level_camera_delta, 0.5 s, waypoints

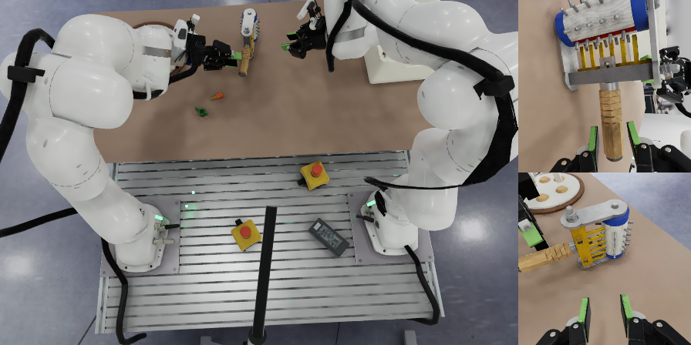R 86 984 737, -72 62 32, 42 1 91, 40. L -84 1009 689, 91 39 10, 40 -92 -1, 40. Camera 1083, -1 96 29, 100 1 0

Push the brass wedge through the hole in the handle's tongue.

R500500500500500500499 L483490491462505511499
